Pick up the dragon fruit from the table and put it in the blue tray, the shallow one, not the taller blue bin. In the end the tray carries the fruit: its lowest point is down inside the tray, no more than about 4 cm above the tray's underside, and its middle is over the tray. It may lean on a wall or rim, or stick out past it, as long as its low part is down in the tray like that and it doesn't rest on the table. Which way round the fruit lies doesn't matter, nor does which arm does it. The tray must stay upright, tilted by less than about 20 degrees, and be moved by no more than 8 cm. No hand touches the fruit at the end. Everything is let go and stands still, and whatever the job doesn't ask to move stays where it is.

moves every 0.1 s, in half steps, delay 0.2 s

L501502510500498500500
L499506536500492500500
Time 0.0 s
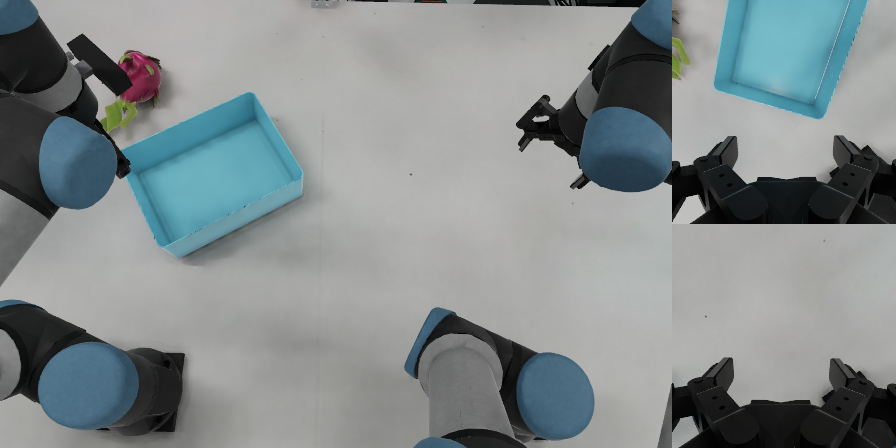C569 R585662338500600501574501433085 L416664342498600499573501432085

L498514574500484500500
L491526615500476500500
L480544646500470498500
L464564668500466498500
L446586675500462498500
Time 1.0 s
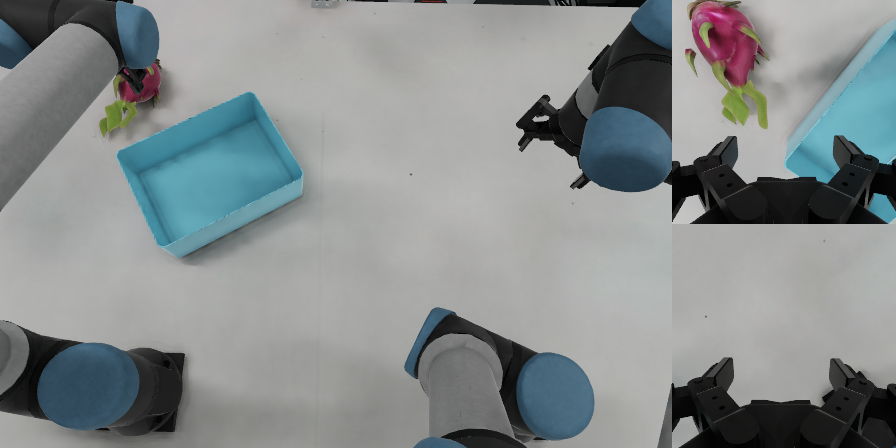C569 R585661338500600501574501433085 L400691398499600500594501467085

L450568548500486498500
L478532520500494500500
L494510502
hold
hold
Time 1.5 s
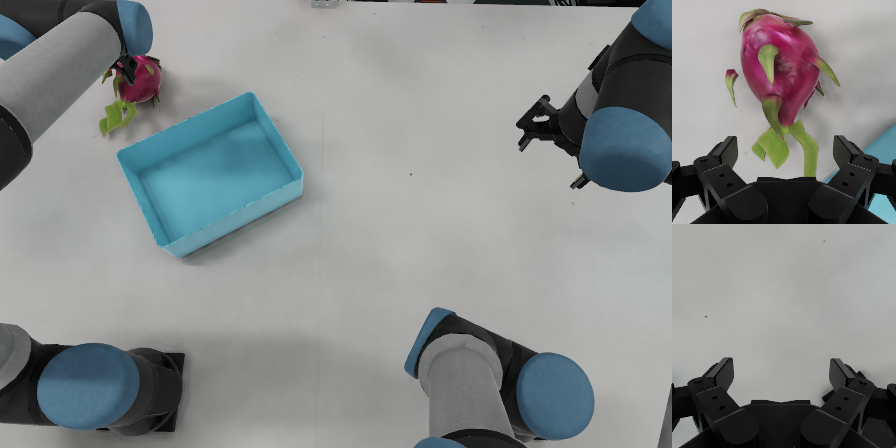C569 R585661338500600501574501433085 L390704409500600501597500477085

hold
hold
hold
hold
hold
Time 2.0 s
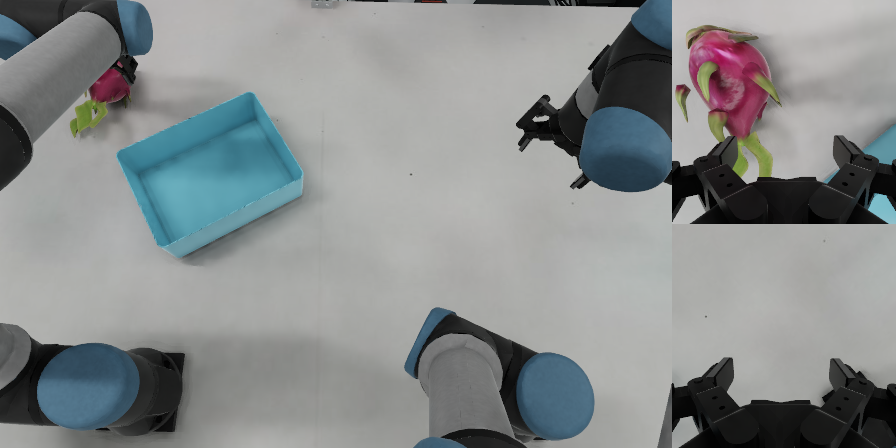C569 R585661338500600501574501433085 L390704409500600500597500477085

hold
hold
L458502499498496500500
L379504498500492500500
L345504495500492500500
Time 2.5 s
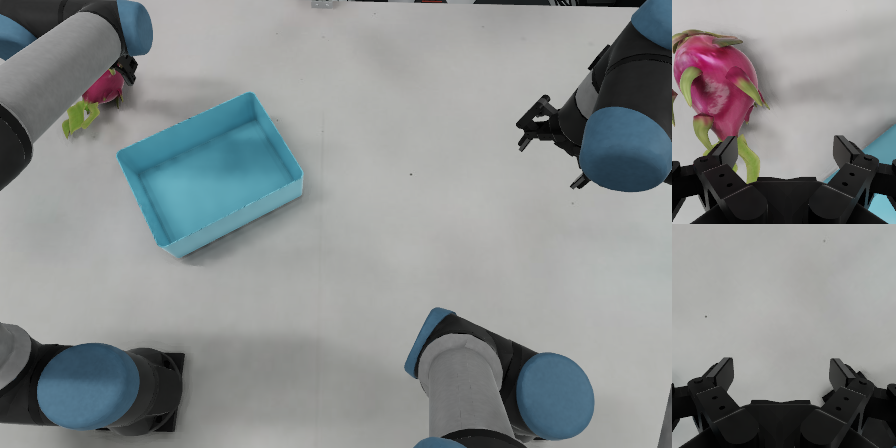C569 R585661338500600501574501433085 L389704409500600500598500478085

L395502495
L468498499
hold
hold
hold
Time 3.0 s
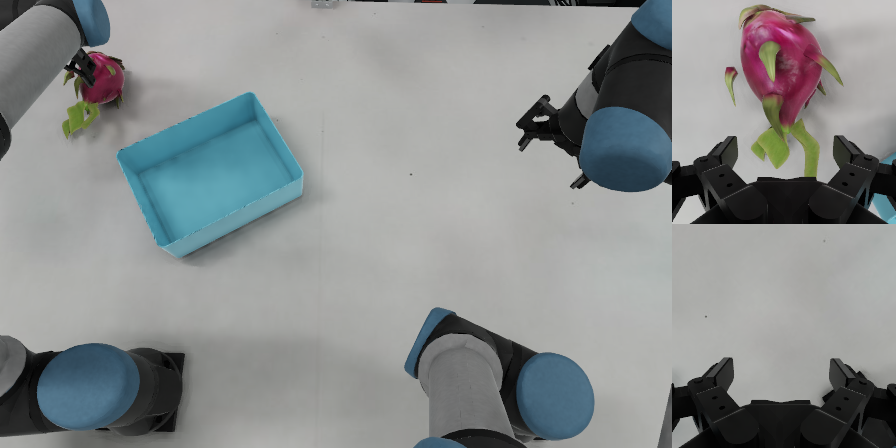C569 R585661338500600501574501433085 L369705408500600500598500481085

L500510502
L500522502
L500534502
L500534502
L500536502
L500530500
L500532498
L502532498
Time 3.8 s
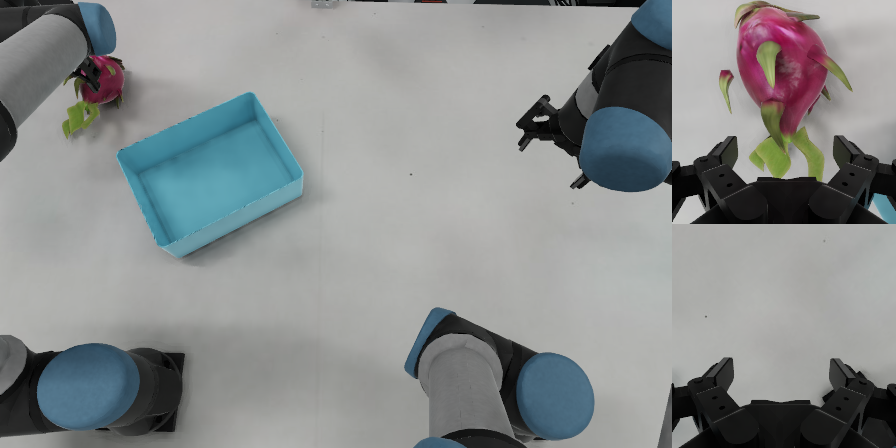C569 R585661338500600501574501433085 L369711409500600500598500481085

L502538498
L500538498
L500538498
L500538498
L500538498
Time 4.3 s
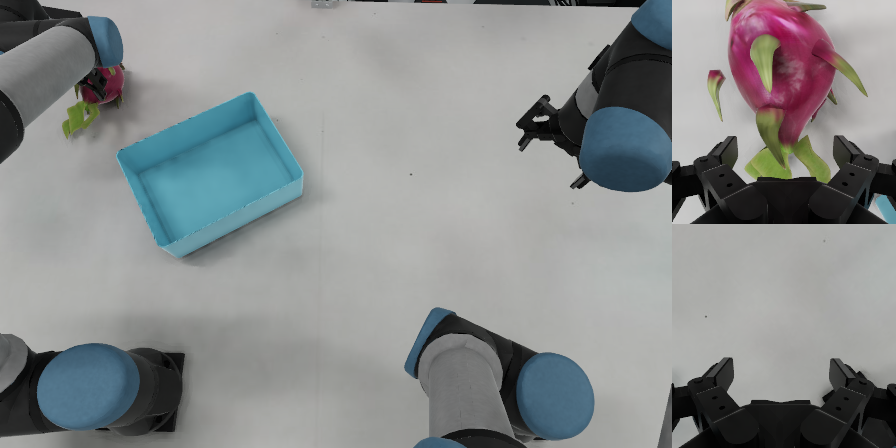C569 R585661338500600501574501433085 L369718409500600500598500481085

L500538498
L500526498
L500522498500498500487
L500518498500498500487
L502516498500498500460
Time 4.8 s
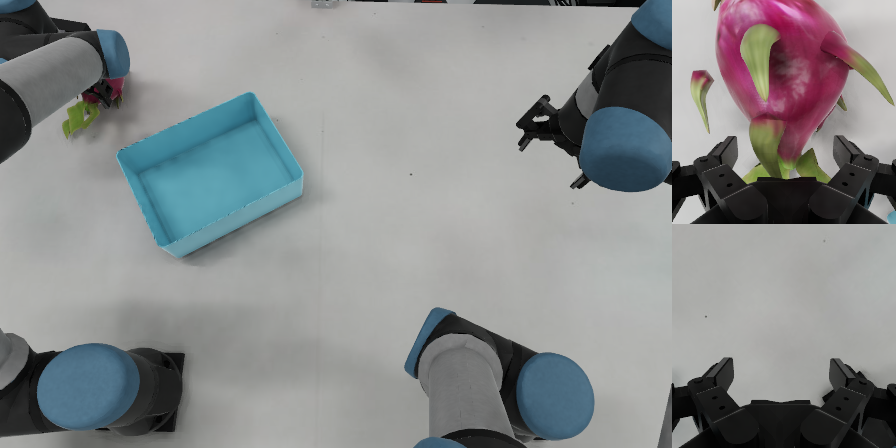C569 R585661338500600501574501433085 L369725409500600500598500481084

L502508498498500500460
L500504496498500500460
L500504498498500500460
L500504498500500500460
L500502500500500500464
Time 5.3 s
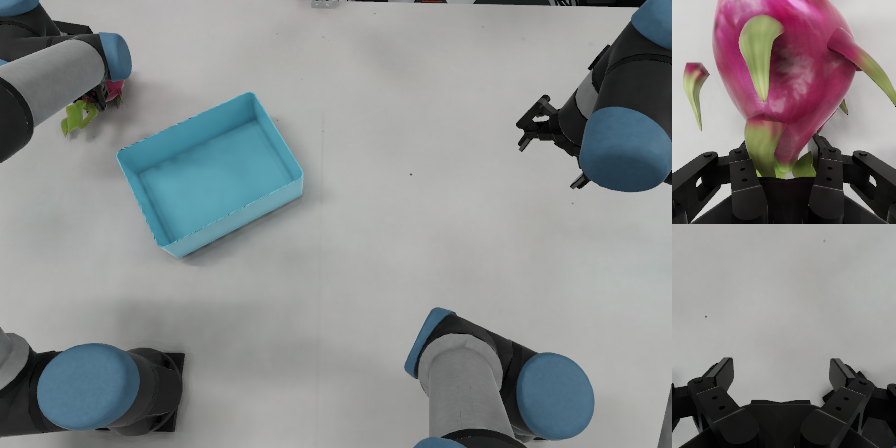C569 R585661338500600501574501433085 L369727409500600500598500482037

L500500500500500500464
L500500500500500500464
hold
hold
hold
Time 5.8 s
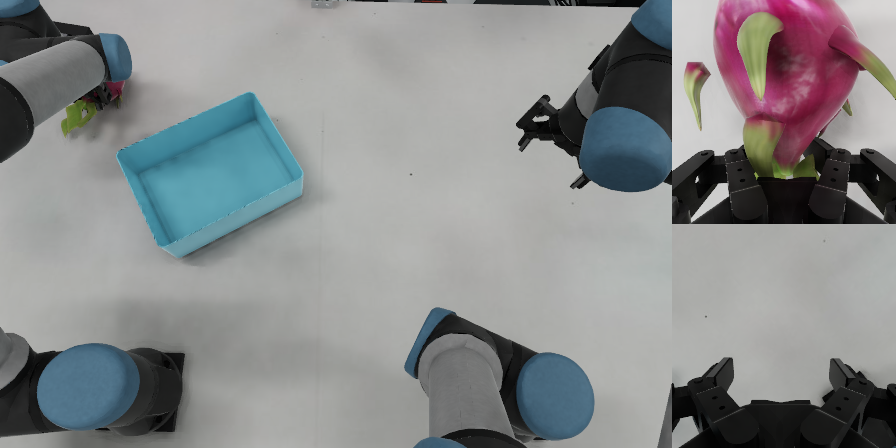C569 R585661338500600501574501433085 L369727408500600500598500482036

hold
L500488500
L500476500
L500466500
L500462502
L500460502
L500460504
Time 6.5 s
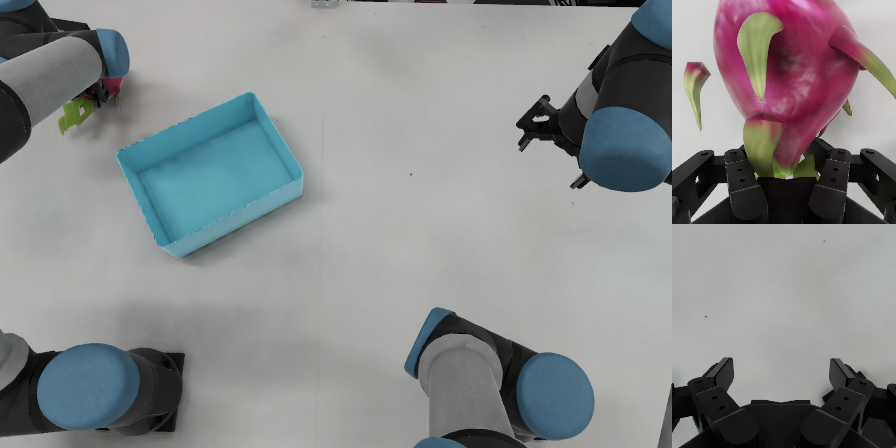C569 R585661338500600501574501433085 L369724408500600499598500482036

L500460502
L500460504
L500468502
L500468504
L500464502
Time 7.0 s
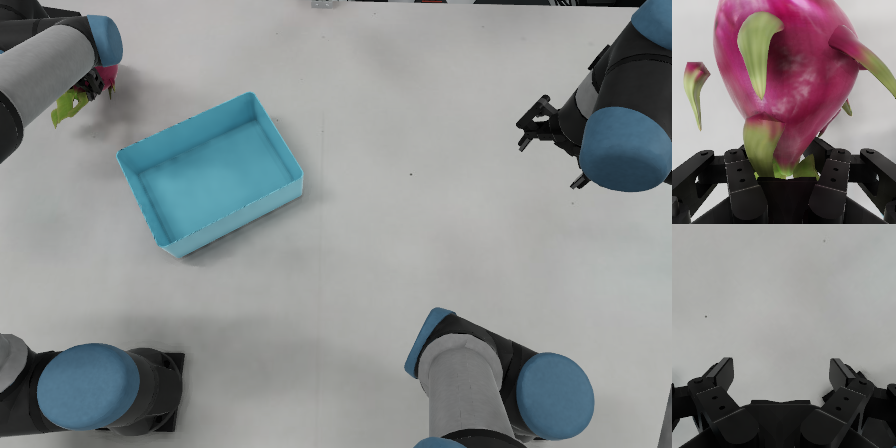C569 R585661338500600501574501433085 L369717408500600499598500482036

L500458504
L500458502
L500460504
L500458502
L500458504
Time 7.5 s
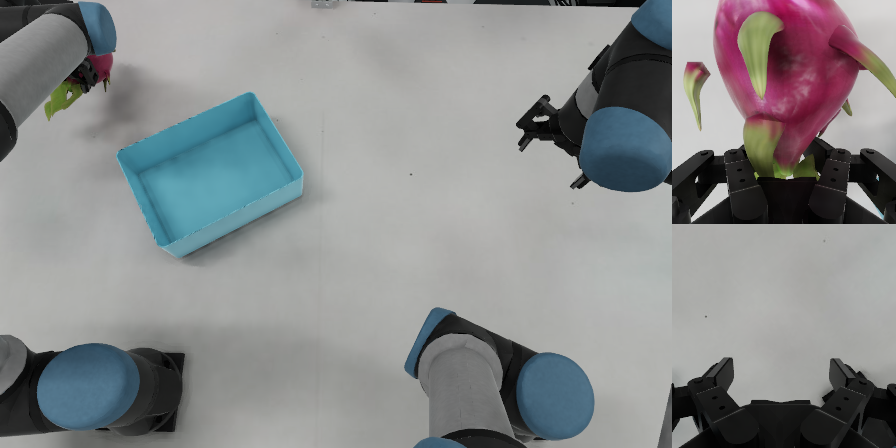C569 R585661338500600501574501433085 L369710408500600499598500482036

L500458502
L500468502
L500468502
L500466502
L500458504
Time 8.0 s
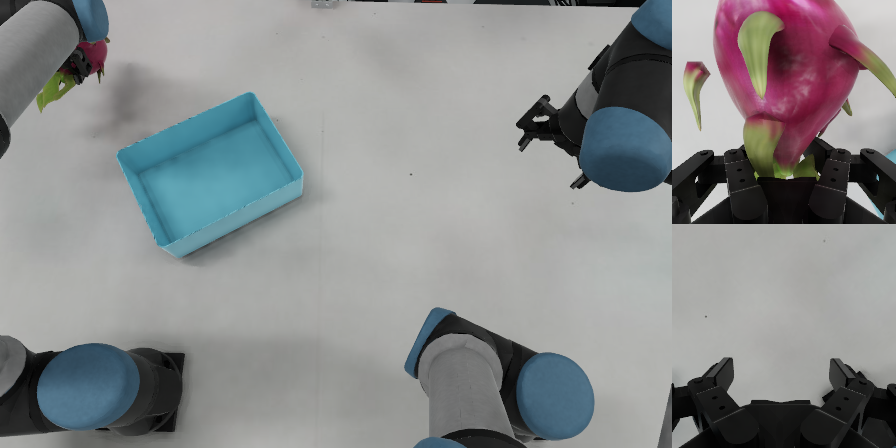C569 R585661338500600501574501433085 L369703408500600499598500482035

L500466502
L500476502
L500488502
L500492502
L500492502
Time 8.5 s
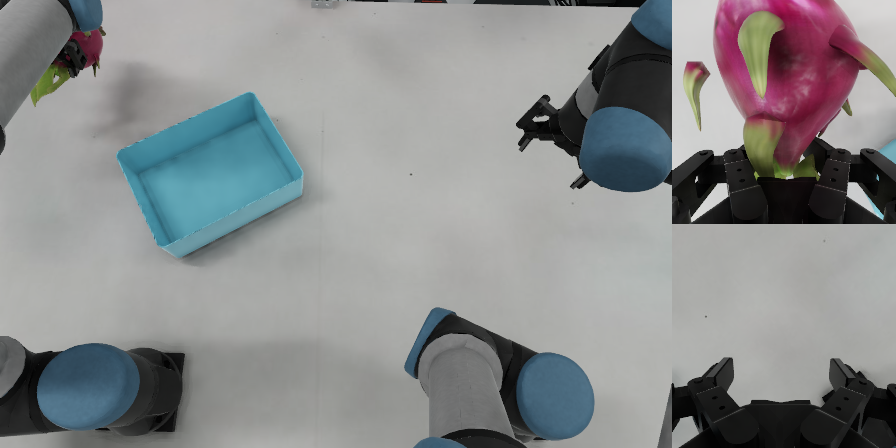C569 R585661338500600501574501433085 L369698408500600499598500482035

L500492502
L500494502
L500496502
hold
hold
hold
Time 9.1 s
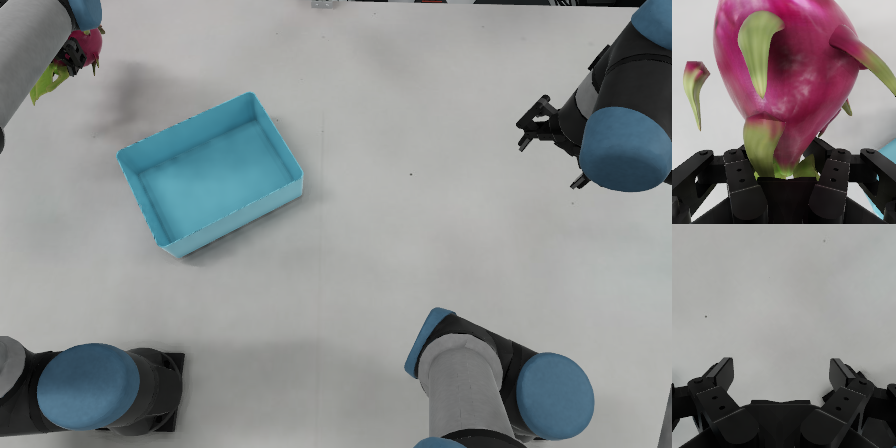C569 R585661338500600501574501433085 L369697408500600500598500482035

hold
L522496494500504500490
L581490479500516500490
L656482449500530500490
L718482414500544500490
L741486376500554500490
L734498346500560500490
L703508329500558500490
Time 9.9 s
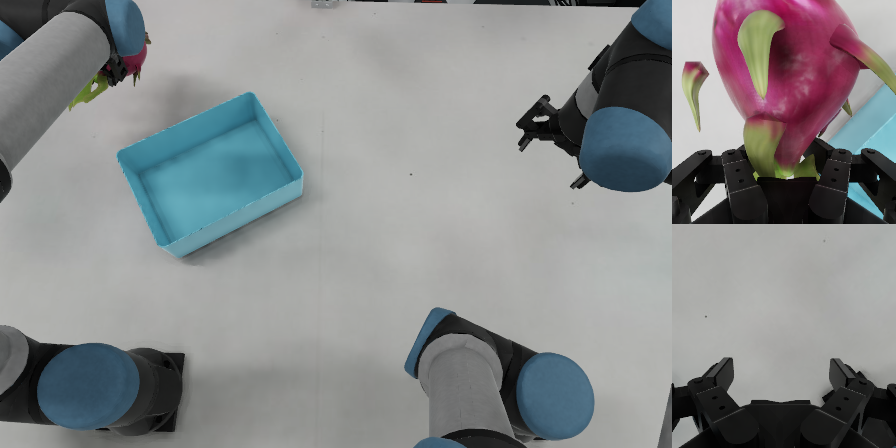C569 R585661338500600501574501433085 L397694398500600500593500463035

L659518332500552500490
L609522361500542500490
L563518409500528500490
L527510458500512500490
L505506488
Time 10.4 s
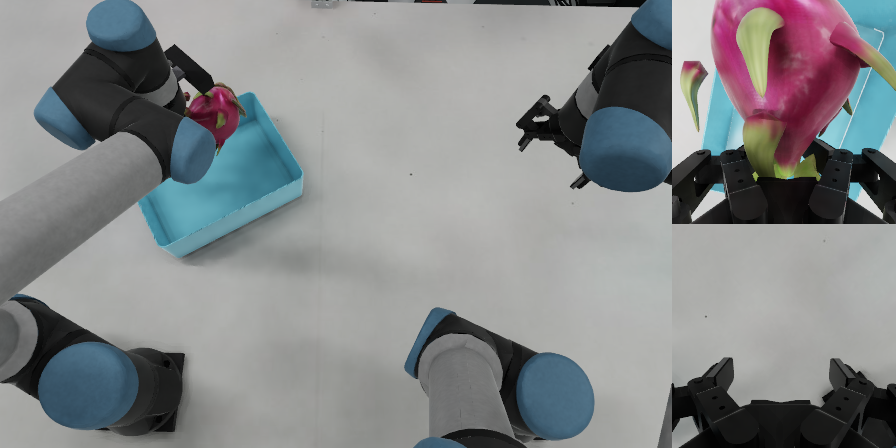C569 R585661338500600501574501433085 L437696362500600500570500428034

L498504498
L498504498
L498504498
L498504498
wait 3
L502518500
L504556504
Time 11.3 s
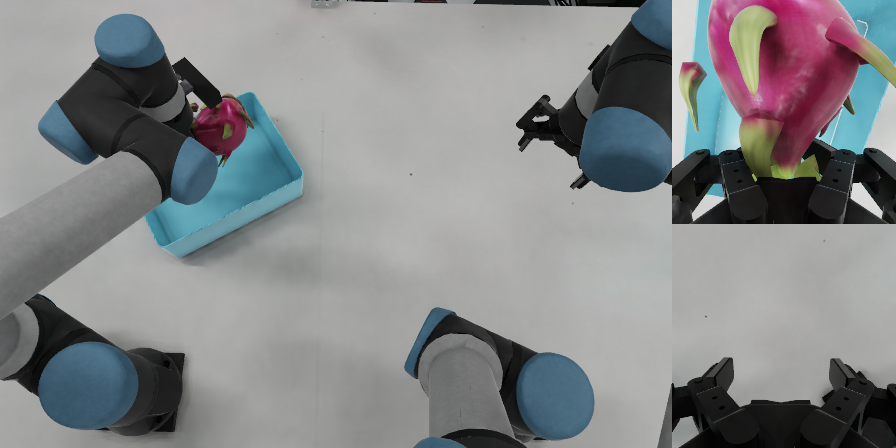C569 R585662338500600501574501433085 L438697361500600500569500428032

L504602502
L502628498
L497622490
L497586488
L499540492
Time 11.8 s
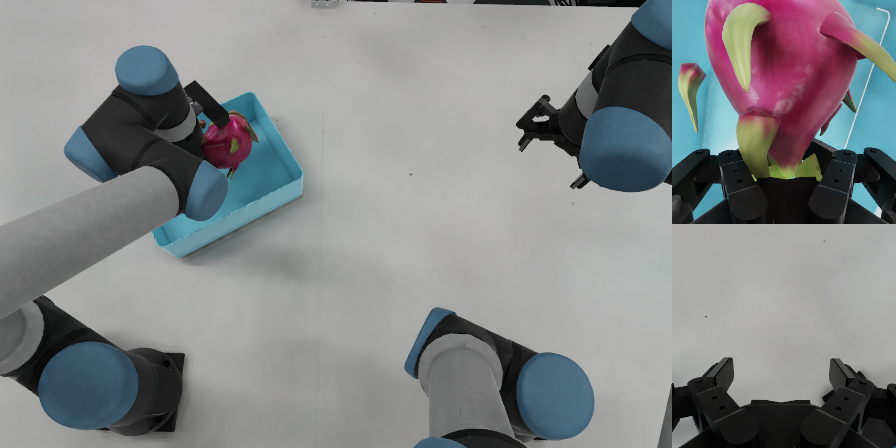C569 R585662338500600501574501433085 L438717361500600500569500428031

L502510498
hold
hold
hold
hold
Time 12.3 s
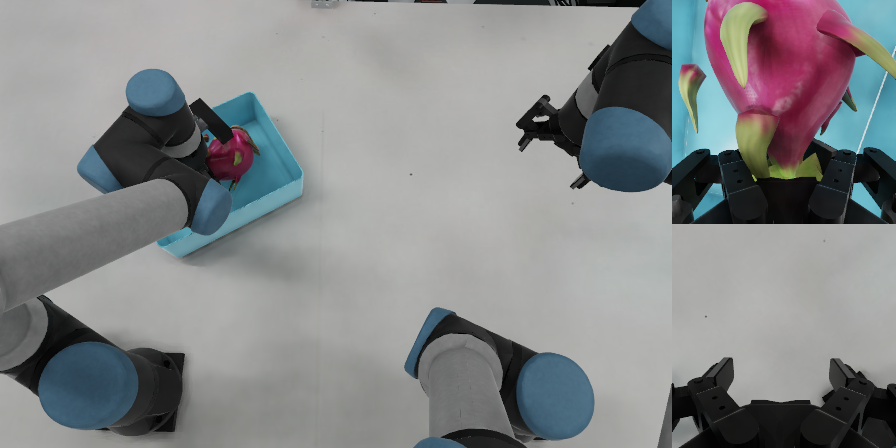C569 R585662338500600501574501433085 L438722360500600500569500428030

L500510500
L500520500
L500522500
L500518500
L500508498500500500537
L500506498500500500537
L500500498500500500537
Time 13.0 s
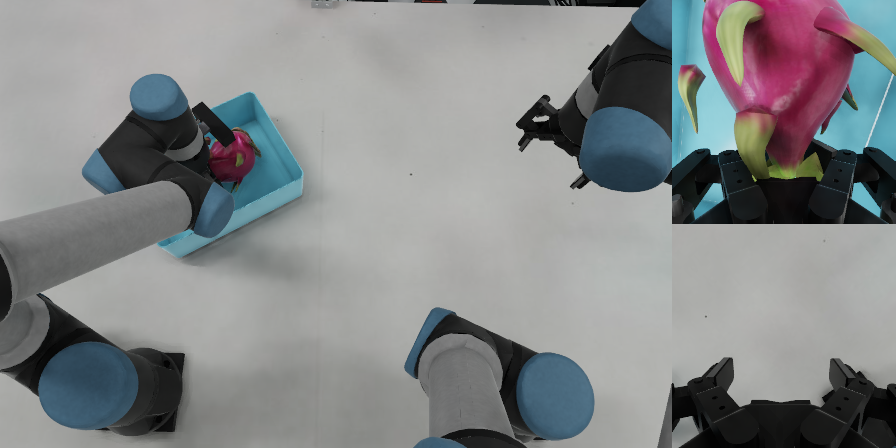C569 R585662338500600501574501433085 L438726360500600500569500428029

L500502498498500500528
L498500498498500500516
L500500498500500500505
L498500500
hold
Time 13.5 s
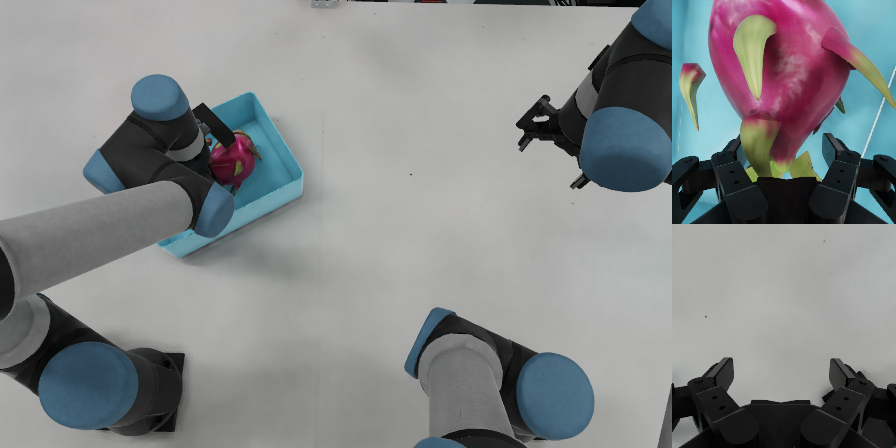C569 R585662338500600501574501433085 L438726360500600500569500428066

hold
hold
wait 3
L500488500500500500519
L500476500500500500519
L500466500500500500517
